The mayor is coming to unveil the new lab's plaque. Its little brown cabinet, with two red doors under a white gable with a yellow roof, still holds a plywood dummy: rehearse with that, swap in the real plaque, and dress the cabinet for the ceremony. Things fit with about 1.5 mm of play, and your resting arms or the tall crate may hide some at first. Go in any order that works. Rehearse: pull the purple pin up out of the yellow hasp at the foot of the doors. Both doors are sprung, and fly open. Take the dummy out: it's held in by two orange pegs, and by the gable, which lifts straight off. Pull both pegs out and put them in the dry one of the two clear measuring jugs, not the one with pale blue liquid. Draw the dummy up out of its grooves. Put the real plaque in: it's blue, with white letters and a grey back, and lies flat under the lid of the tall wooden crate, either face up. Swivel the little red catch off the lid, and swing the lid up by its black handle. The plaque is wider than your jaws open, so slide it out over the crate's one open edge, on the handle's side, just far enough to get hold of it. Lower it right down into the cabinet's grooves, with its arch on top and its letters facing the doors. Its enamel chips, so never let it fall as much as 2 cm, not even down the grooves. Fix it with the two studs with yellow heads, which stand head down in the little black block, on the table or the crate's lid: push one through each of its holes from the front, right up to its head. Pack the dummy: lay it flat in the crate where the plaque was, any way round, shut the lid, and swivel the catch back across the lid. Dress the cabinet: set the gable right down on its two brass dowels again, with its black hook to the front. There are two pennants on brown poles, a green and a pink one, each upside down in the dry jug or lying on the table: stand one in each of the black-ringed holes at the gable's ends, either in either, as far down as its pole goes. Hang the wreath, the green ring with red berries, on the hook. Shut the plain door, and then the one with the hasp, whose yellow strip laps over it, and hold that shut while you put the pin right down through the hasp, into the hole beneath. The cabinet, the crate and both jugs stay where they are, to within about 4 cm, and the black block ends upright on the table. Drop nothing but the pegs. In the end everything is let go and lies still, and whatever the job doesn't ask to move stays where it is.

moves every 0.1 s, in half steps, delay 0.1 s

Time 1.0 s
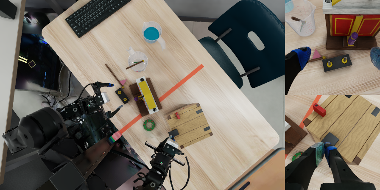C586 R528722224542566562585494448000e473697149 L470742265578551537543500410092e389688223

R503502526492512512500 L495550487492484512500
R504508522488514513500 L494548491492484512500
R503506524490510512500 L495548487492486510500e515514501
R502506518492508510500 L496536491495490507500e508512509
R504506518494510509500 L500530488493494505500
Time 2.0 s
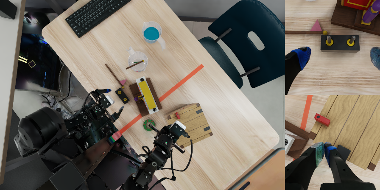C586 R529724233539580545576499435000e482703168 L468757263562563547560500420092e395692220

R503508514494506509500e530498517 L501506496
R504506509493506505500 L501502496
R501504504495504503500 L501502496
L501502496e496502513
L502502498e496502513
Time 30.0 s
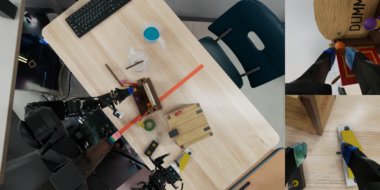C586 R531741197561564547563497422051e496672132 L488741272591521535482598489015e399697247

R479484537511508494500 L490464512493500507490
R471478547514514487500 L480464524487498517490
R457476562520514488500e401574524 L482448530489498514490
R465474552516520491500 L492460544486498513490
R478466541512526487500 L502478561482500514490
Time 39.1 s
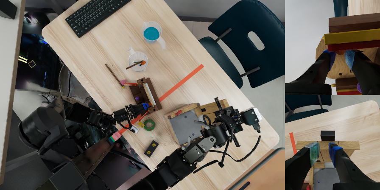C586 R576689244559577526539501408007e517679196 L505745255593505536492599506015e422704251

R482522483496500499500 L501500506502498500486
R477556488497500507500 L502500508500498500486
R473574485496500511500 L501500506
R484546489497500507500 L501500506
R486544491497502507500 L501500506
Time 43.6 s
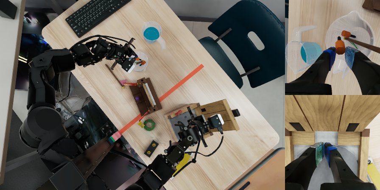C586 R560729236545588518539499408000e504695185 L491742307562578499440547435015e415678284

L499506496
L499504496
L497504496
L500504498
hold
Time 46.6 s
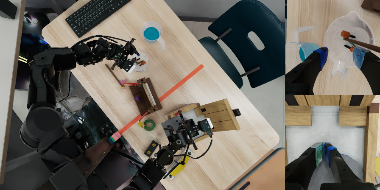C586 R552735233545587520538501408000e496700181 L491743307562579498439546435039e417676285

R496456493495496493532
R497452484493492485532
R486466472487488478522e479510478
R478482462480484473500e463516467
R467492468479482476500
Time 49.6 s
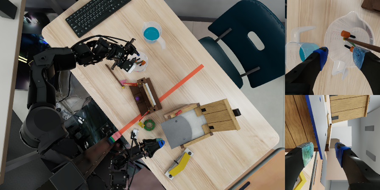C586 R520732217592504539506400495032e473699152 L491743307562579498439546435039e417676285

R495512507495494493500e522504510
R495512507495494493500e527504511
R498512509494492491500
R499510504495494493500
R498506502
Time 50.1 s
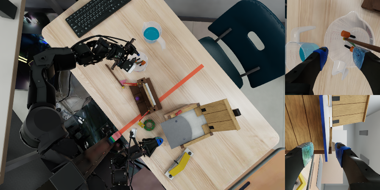C586 R519735218591500542501400499032e476700155 L491743307562579498439546435039e417676285

hold
hold
hold
hold
hold
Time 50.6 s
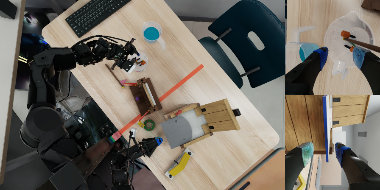C586 R519735218590500543500400500032e478700155 L491743307562579498439546435039e417676285

hold
hold
R516498509
R532496516
R540496518
R536500515
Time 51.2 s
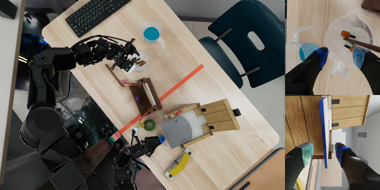C586 R523735220590500544500400499032e480700156 L491743307562579498439546435039e417676285

R524500509
R511500504500500500468
R504502499500500502468
R502500500500500500483
hold
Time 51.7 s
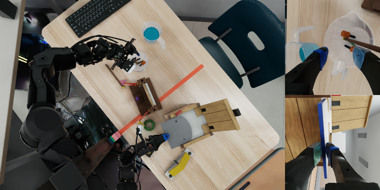C586 R527735222590500544500400499005e482700157 L491743307562579498439546435039e417676285

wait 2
R502488500
R502474500
R502466500
R500468498e515490485
R500480498e515494491
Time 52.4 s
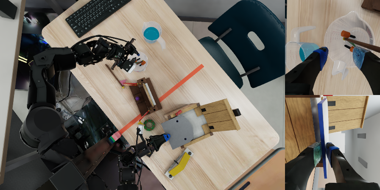C586 R527730222590500544500400499005e483700155 L491743307562579498439546435039e417676285

R496492503
R496498503
hold
hold
hold
hold
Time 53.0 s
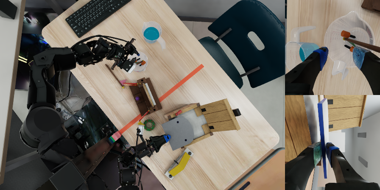C586 R527729222590500544500400499005e485699154 L491743307562579498439546435039e416676285

R502474520509494504496 L504486487492494500495
R503450538516490509496 L509474472484490499495
R502460530513492504496 L510480478489496498500
R500462531515492505496 L507482476487496498500
R502458540518490509496 L506478470482490502500
R503440555522488508496 L513468465480488500500e495482507
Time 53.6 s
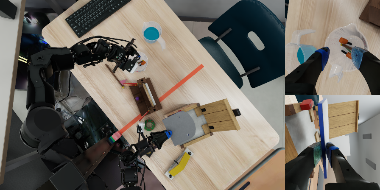C586 R528721229587500549507401489005e487698154 L493738302563578495445539426035e415675285

R501460535515492505496 L509478476487494498500e498482509
R498474541516492507496 L506480480490494500500
R497478558519490513496 L507478476482488502500
R495470568522488510496 L513472473480490500500
R499478567525486511496 L516468476477488498500
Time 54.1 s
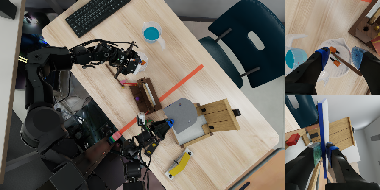C586 R528712241583498556516405474005e490699160 L494733295562577488453524415035e414672286

R504484571527486515496e491514545 L514466477475484499500
R505490548518492511496e484512532 L511476484484490499500
R510490529514496507496 L510476488482488500500
R513492526514494507496 L511474486471482500500e501488506
R510490518511496504496 L514470487471480498500e501488506
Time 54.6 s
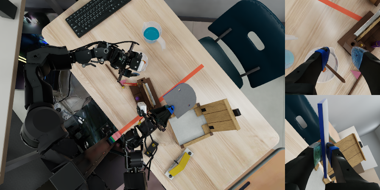C586 R528709254577497564529413461005e489702167 L497726290564574479465504406035e414672287

R505494507e479508506 L510476490472480502500
Re472508502 L508476490470482502500
R500504498 L509474494469482500500
L508472500471480498500
L507472503471480498500
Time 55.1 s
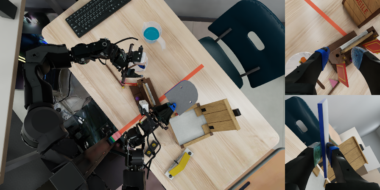C586 R530707256576495564530414458005e487702169 L499720286568567470482476405035e414671287

L507470503469482498500
Re476506503 L505470503467482500500
Re474506501 L506466501465482499500
L509458494458480494500
L509446496456480494500e543592438
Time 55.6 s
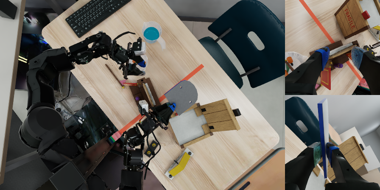C586 R529707256577495564530415458005e485703169 L501711287572559463495452412035e415680282

L511438494456482492500
L522434486460484494500
L526436476465488499500
Re480504502 L522450479479496496500
Re480504502 L534460475484490499500
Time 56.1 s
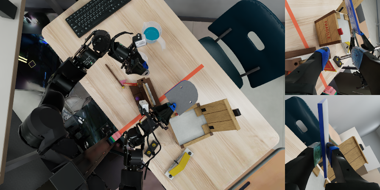C586 R530707256576495564530414458005e484703169 L504699283577545455506425434035e425693273

L546472466479482508500
L540478466485490505500e539514480
L535494469489490504500e536518475
L534500477489484504500
L530502478491486504500
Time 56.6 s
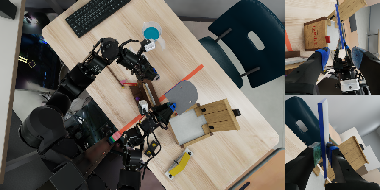C586 R529707256577495564530414458005e482704169 L513694277580543460518417447035e432695270

L522508479493490505500
L515508483495496503500
L512506487495496503500
L512508489495494503500
L514508487496494503500
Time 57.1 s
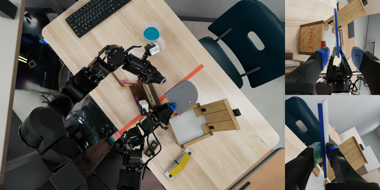C586 R530707256577495564530414458005e482704169 L518695274582544464525415453035e435697267

Re488502502 L512508487496496503500
Re488502502 L512508487496496503500e513508481
L512508489496494503500e514510479
L506502491494496499500
hold
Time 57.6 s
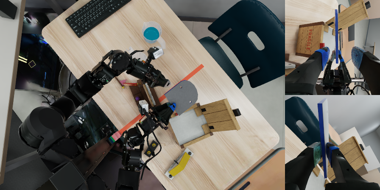C586 R529707256577495564530414458005e481704169 L522696272583545466529415457035e438698264

hold
hold
hold
hold
hold
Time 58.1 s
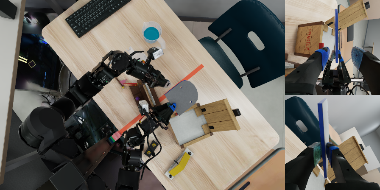C586 R530707256577495564530414458005e480704169 L521696272583545467529414457035e438698263

hold
L515512493500500502500
L528522486501500504500
L524520485
L520514488
L521514492502500502500
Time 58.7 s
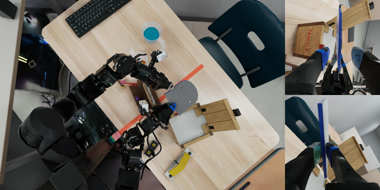C586 R530707256576495564530414458005e480704169 L525700270583546467531414459035e440699262

L520514488
L515506491
L511504496
L513506495
L515506493
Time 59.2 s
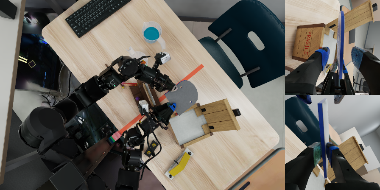C586 R530707256576495564530414458005e480704170 L528702269582546468532415459035e442699260

L515506493
L515506493
L509504496
L504502497500502500465
L502500500502500500465
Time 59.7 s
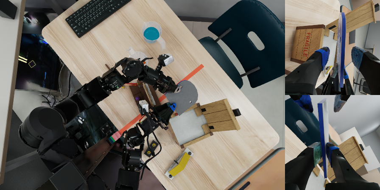C586 R529707256577495564530414458005e480704169 L531704267582547468532415459027e444699260

L502500500502500500481
hold
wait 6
R500498500500500500526
R500498500500500500526
R500500500500500500518
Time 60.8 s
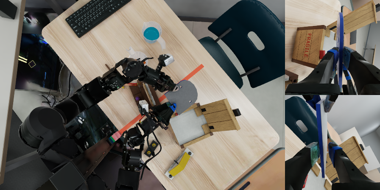C586 R529707256576495564530414458020e480704169 L531704268582547469532415457005e444699260

L499496496
hold
hold
hold
R480504484
R461504467
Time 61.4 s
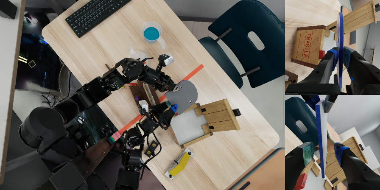C586 R529707255577494564529414457030e480704168 L531704267582547468532415458005e444699260

R457512466496496509500
R461514477493492518500
R474516491491488524500 L487492527500490500496
R482522502487484529500 L474484552502480498496
R492510502493490516500 L478490543504484497496
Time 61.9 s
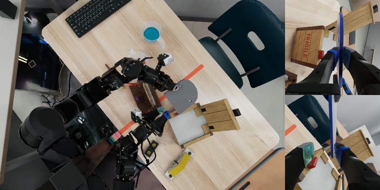C586 R521711250572509568543417464030e477702161 L530702270584546471532415459005e443699260

R496506501494494511500e495498497 L469498537504484497496
R495514503491492518500e497500496 L453500542504480497496
R493514504490490520500 L442502556504474497496
R496504503494494511500 L463502538502482498496
R500504502494496509500 L462502532502484498496
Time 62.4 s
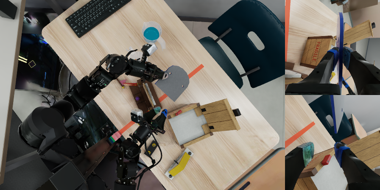C586 R519714251564525573558423475030e477702160 L520701281589544486537415462005e435701259

R497510505491492516500 L449502541502480498496
R497510505489490518500 L437504551502474498496e466512474
R500504502494494509500 L458504535500482500496e483510477
R499504504494494509500 L464500536498482500496
R495512505489492516500 L460496547496478501496
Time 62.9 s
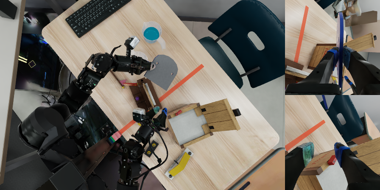C586 R517718252554539574570431486030e480702160 L509701290590543501541415468005e428703255

R497508507489492516500 L451494563496474501496
R499502504494496509500 L467496541498484500496
R497502505494494509500 L465506538500484502496
R491508508489492516500 L454516544501480504496e491504487
R496506509487492517500 L442520556499476506496e489504488
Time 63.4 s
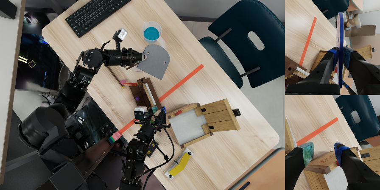C586 R516721253543553573580440497030e482702163 L499702302588545516547415478005e425703254

R498500509494494509500 L462510534498484502496
R494504509490492512500 L462520526500488502496
R486512511482488522500 L454530527503486504496
R494502511489492514500 L462526524501488504496
R494504509487492515500 L484514509
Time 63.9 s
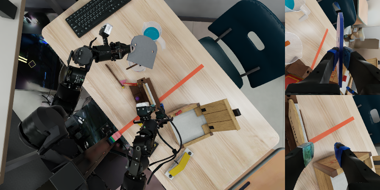C586 R514721255530565570587451508030e485703169 L490706309585546526551416483005e422704252

R484512511480488522500 L495506503
R485508517480488524500e547490542 L496504503
R483510516478486525500e556484538 L496504503
R484514513476486521500 L496502503
R484514511480488520500 L498502502
